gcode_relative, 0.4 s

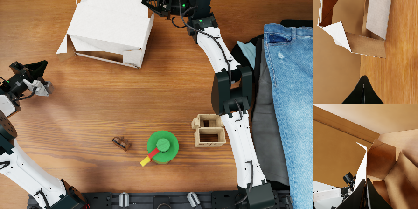R 619 49 161, 18 98 -2, 35 -9 -93, 2. L 446 385 69, 80 -57 -21, -29 -6 -96, 0. Camera 29 35 866, 32 -3 -95, -1 -100 2

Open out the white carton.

T1 G91 G1 X0.0 Y0.0 Z0.0 A0.0 B0.0 C0.0 S0.0
T2 G91 G1 X31.7 Y-7.4 Z-2.8 A-1.5 B1.6 C0.5 S0.0
